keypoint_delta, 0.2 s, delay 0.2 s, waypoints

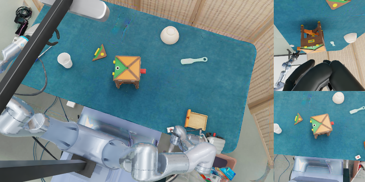R 423 1211 123, 29 64 71, 93 0 -38, 32, tips -22 89 119, -41 114 145, -39 76 93, -50 75 74, -64 75 60. L -380 943 553, 76 64 -11, 22 -10 97, 14, tips 9 96 116, 33 107 145, 30 72 85, 43 78 70, 57 75 56. Camera 1224, 0 95 30, 100 0 0

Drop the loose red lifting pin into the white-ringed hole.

R502506503504500497495499501t500500499i500500500 L500499500501502504499502496i500500500r500500500
